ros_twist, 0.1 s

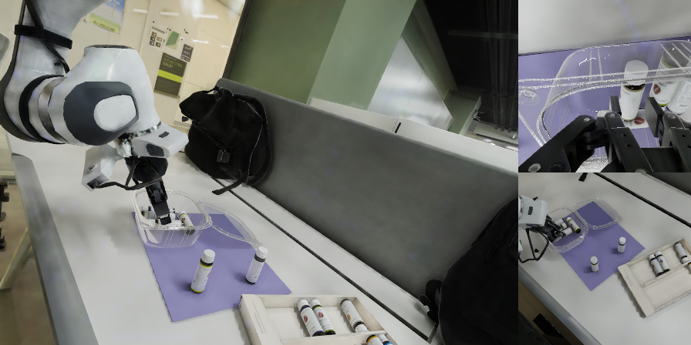R 444 146 45, 48 -6 -88, 29 95 9, 30. Camera 127 -320 345, 76 61 -24, 65 -68 34

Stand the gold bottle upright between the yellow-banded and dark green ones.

twist: {linear: {x: -0.003, y: 0.002, z: -0.020}, angular: {x: 0.00, y: 0.00, z: 0.00}}
gripper: {position: 0.029}
